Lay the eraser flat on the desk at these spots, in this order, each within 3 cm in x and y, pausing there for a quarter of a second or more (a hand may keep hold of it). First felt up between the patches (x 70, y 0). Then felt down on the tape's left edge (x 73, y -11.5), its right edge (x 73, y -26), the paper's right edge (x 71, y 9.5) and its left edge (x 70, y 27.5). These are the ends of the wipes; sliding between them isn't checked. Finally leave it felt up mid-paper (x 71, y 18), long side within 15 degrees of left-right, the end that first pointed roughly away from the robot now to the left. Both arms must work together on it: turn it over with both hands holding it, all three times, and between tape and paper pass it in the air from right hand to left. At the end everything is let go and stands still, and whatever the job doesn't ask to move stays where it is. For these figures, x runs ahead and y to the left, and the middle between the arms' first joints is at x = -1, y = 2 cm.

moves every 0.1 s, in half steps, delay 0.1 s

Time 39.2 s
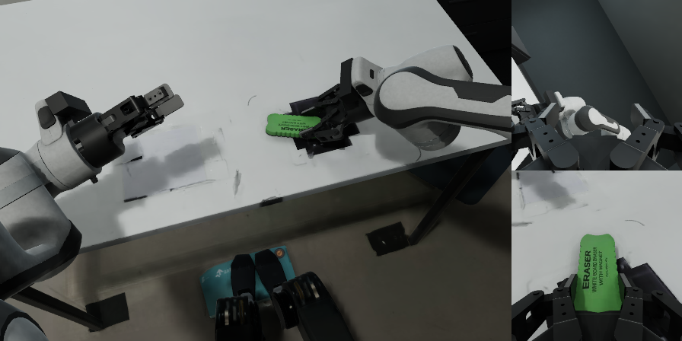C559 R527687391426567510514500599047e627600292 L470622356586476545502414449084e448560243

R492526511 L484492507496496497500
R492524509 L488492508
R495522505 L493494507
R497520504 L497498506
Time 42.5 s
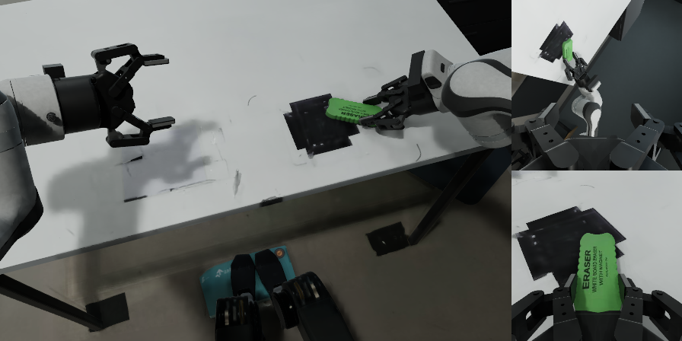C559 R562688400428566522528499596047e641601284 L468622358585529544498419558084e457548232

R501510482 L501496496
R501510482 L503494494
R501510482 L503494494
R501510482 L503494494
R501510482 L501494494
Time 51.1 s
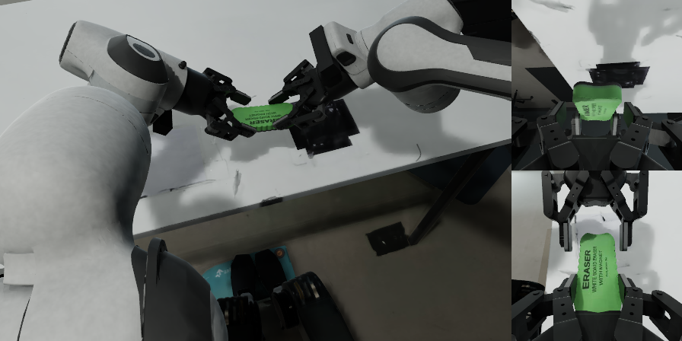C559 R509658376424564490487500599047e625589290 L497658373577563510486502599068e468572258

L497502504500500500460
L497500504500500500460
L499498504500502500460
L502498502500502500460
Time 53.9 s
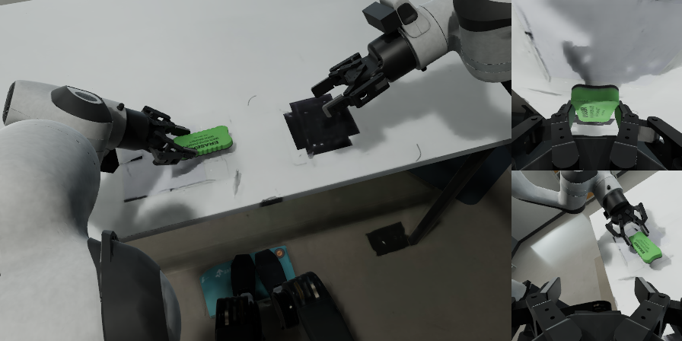C559 R526636363416543465493554584085e636586282 L465681373570567524464504593047e459579261

R521452465457506492500 L497532504508496499490
R521454463457506492500 L499524506508496499490
R519454463457506490500 L499518508508496499490
R517460464463506489500 L497516508508496499490
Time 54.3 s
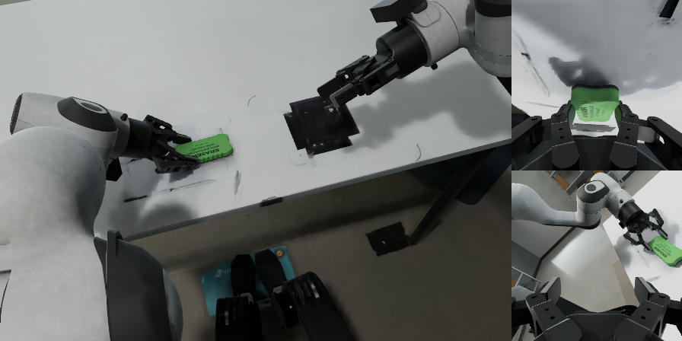C559 R527628359414533460493569572085e638585281 L465686372570567524464504593047e458581262

R515468464467504490500 L496516509508496499490
R512478466472502489500 L496516509508496499490
R512486468476502487500 L496516509508496501490
R511492474482500489500 L496518509508496501490
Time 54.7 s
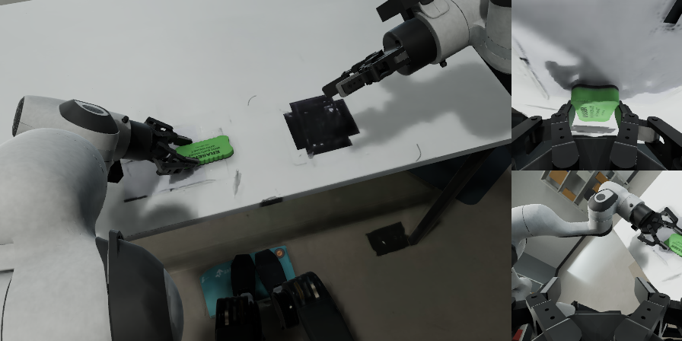C559 R528623357413527458494578562085e639584279 L465687372570567524464504593047e458582262

R511496475486500487500 L496520509508496501490
R510500479490500488500 L494520509508496501490
R509504481492500488500 L494520509508496501490
R509504483494498487500 L494520509508496501490
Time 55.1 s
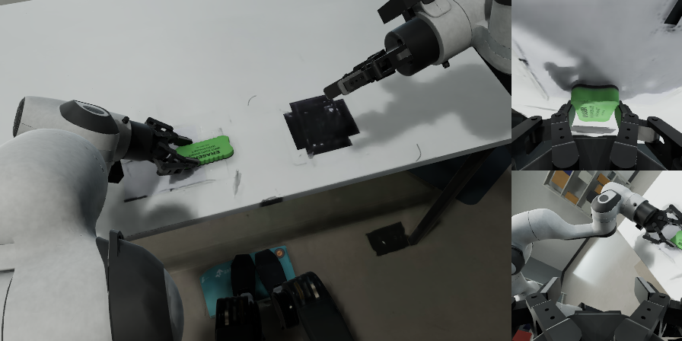C559 R528621356413525457494580559085e640584279 L465687372570567524464504593047e458582262

R509506483494498487500 L494518509508496501490
R509506483494498487500 L495518505506496501490
R508506487496500489500 L494518501
R508508491497500491500 L494518499
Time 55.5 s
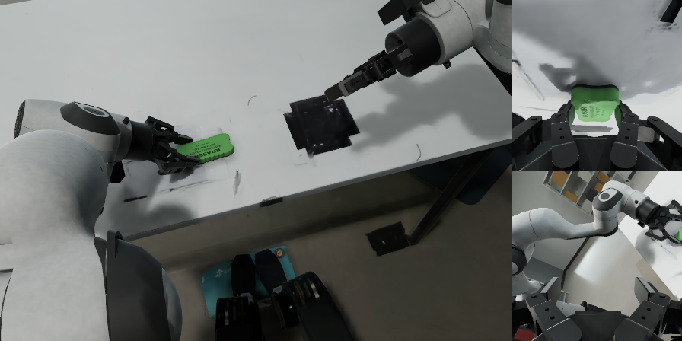C559 R529621354414526456496582557085e640582278 L466687373570566526464502593047e458582262

R505508495499500494500 L494516499
R502506498 L494516499
L494516499
L494516499
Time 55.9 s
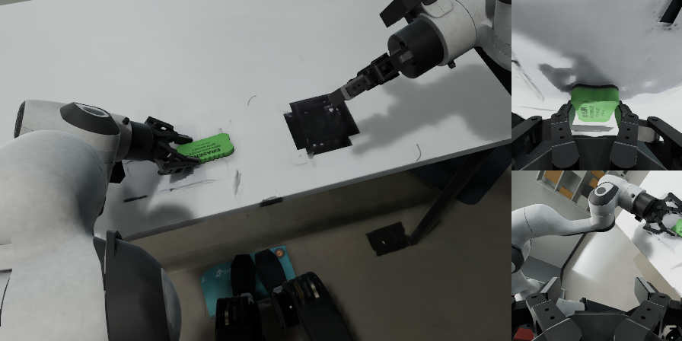C559 R530622353415530456499582557085e639580277 L466687373571566526463502593047e458582262

R497500504 L494516499
R497500504 L494516499
R495498503 L494516499
R495498503 L494516499
R496498501 L494516499
R495498503 L494516499
R497498504 L494516499
R497498504 L494516499
R499498504 L494516499
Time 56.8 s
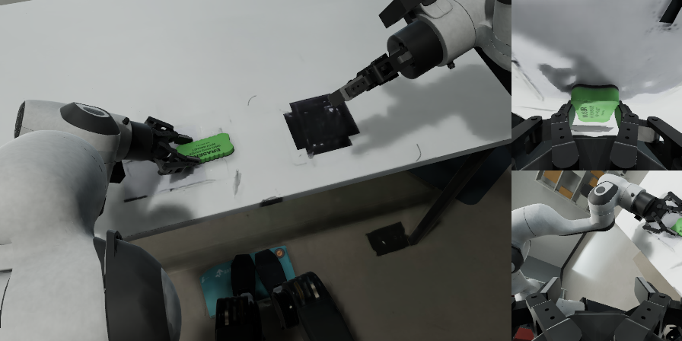C559 R529622353415529456499582557085e639579277 L466687373570566526463502593047e458582262

R499498504 L494516499
R499498504 L494516499
R499498504 L494516499
R499498504 L494516499
R499498504 L494516499
R499496504 L494516499
R490496500488500500500 L477516492
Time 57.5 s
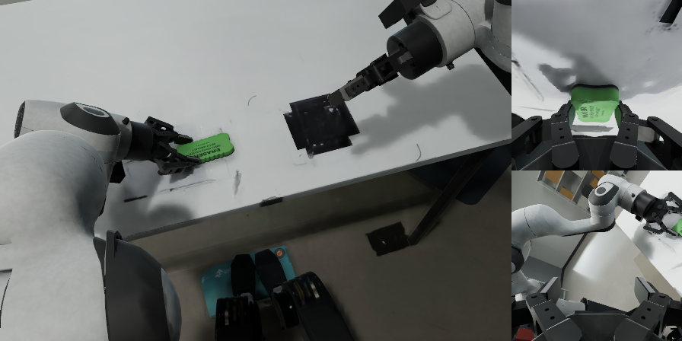C559 R529622353415528456498582557085e639580278 L466687373570566526463502593047e458582262

R478496496474500499500 L460516487
R463496489450500497500 L429516475502496502490
R452500487432500496500 L405516464
R443504488421500496500 L387516453500494502490
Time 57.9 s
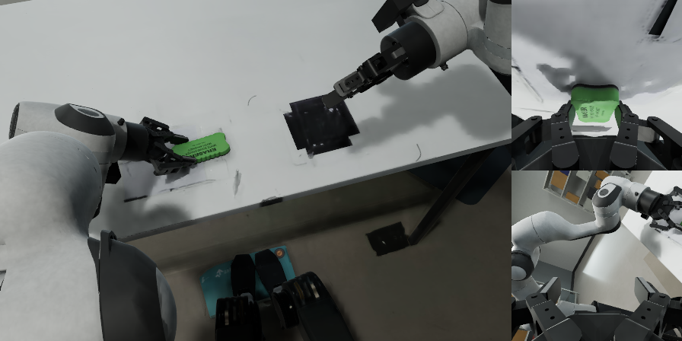C559 R525621352414520452498591541085e637583280 L460687373570566529462501592047e455582261

R441504487418498495500 L380516444
R441504487416498495500 L381516438497496504490
R445500490414498494500 L386516433
R447498490414498494500 L392518432495498503490
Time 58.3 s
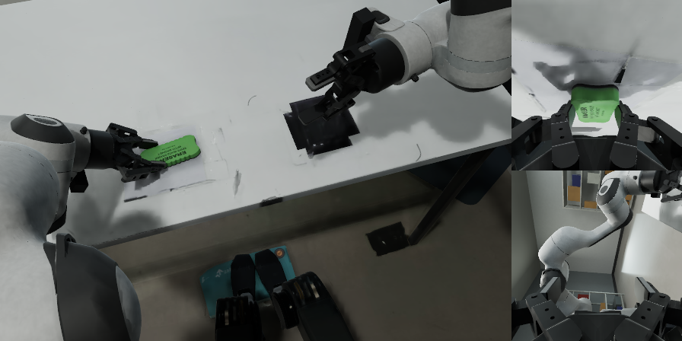C559 R515621349415499448499600500085e632589286 L443687369569565533458499591047e449582259

R449496489416498495500 L397516430493500503490
R455498490424498494500 L408516435493502503490
R459500489432498492500 L418516438493502503490
R468502488447500492500e496500501 L436516448493504505490
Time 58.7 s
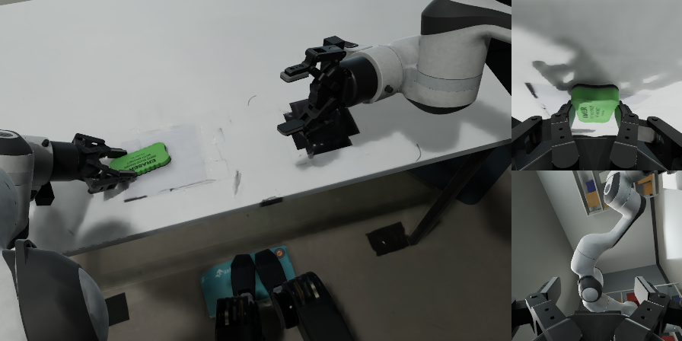C559 R507620348416478451499592461085e630595289 L429687363568564535455499589047e444582257

R474502487457500492500 L449516454495504505490
R482504487469500490500 L466514463495506505490
R488504488477500490500 L475514467495506503490
R494504489485500491500 L483514470493506503490
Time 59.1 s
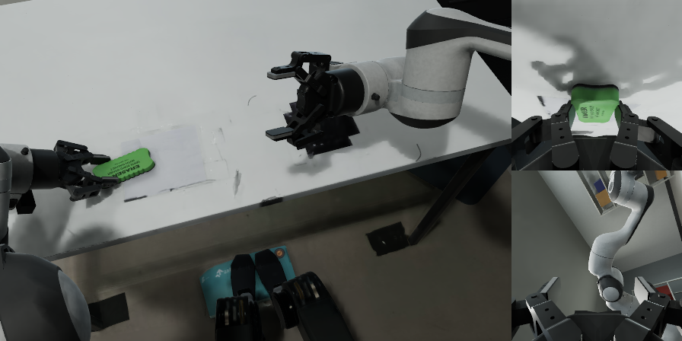C559 R504620348416470455499584446085e629597290 L423687360567565536454499589047e441582256

R497506491492500490500 L487512471493506503490
R499506492494500491500 L489512474493506503490
R499506492496502491500 L489512474493506503490
R499506492496502491500 L489512474493506503490
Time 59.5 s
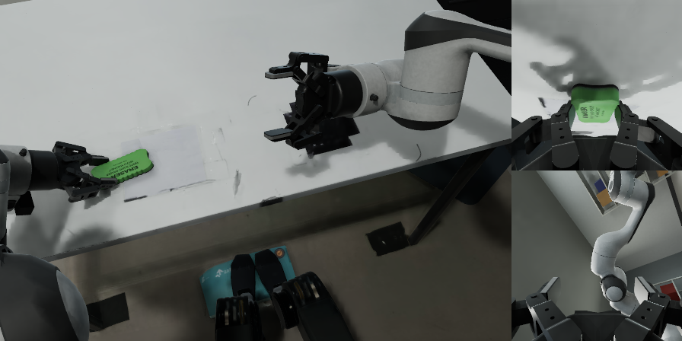C559 R503620348416469456500583444085e629597290 L423687360567565536454499589047e441583256

R502506490497500493500 L489512474493506503490
R504502491497500493500 L490512476495506503490
R505500493 L492512478495506503490
R505498497 L493512481495506503490
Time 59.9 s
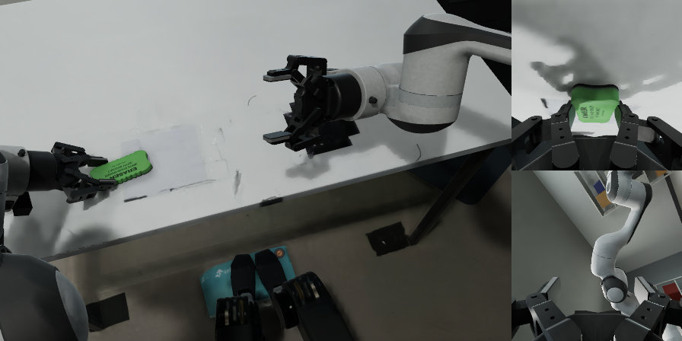C559 R503620347415470457501581441085e629596290 L422687360568565535454499589047e441583256

R503498496 L493510481495506503490
L493512481495504503490
L493512481496504501490
L493512481496504501490
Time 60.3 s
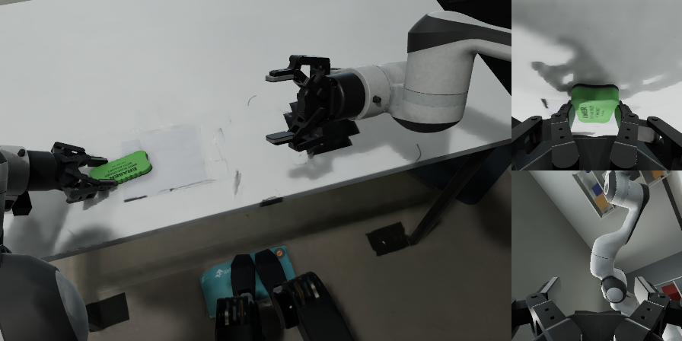C559 R504620347414472457502582442085e630594289 L422687359567565535455499589047e441583256

R498504502 L493512481496504501490
R498504502 L493512481496504501490
R497502504 L495512481496504501490
R498502502 L495510481495504503490
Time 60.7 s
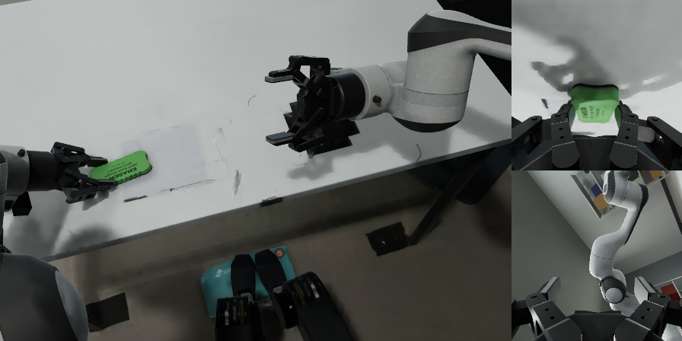C559 R504620346414472457503581442085e630594289 L422687359568565535455499589047e441583256

L495510481495504503490
L495510481495504503490
L495512481495504503490
L495510481495504503490
L495510481495504503490
R501498504 L495510481496504501490
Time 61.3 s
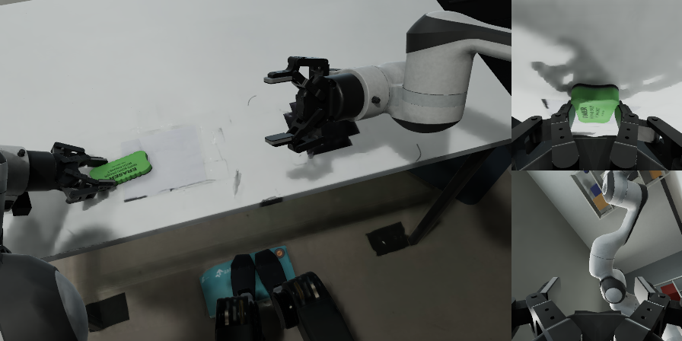C559 R503620346414472456503581442085e629594289 L422687359568565534455500589047e441582256

R501498504 L495510481496504501490
R501498504 L495510481496504501490
R493498505491500503500 L500482490498502502490
R483498505484500501500 L502452498500502500490
R467500502467500500500 L511410494500506498490
R455502500455500500500 L520368489501510494490
R448504497447498499500 L533336484501514492490
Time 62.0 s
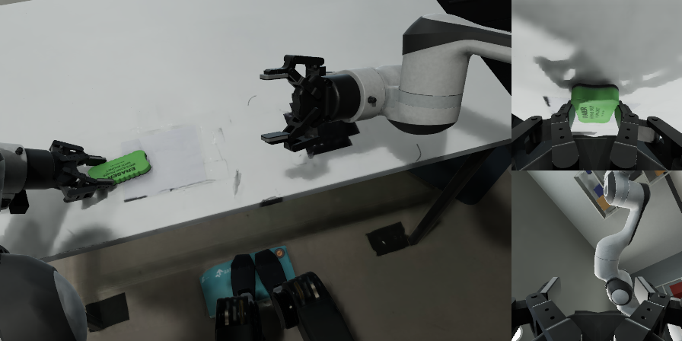C559 R500619348414467461502574433085e628595290 L422683359568565533458499591047e441580255

R447504492443498500500 L541320477500516490490
R447504492443498500500 L550322469498518487490
R450502493441498499500 L556330461499520486490
R450500493441498499500 L560340458499524486490
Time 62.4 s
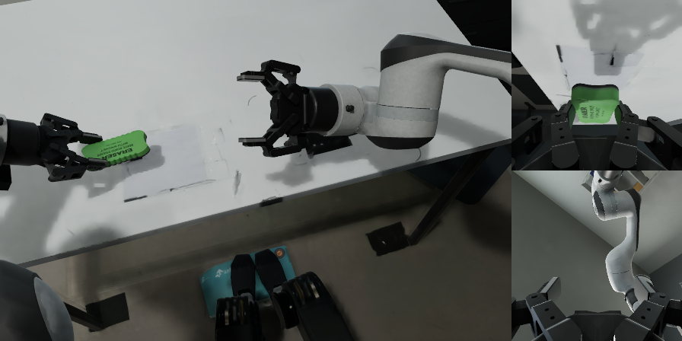C559 R491620348414458472502553415085e626597292 L428660357574562526468499595047e443572251

R452496493443498500500 L565346457499526486490
R452494493443498500500 L567348457499526484490
R450490493443498502500 L568346460499528484490
R457490492449498503500 L564360463499526486490
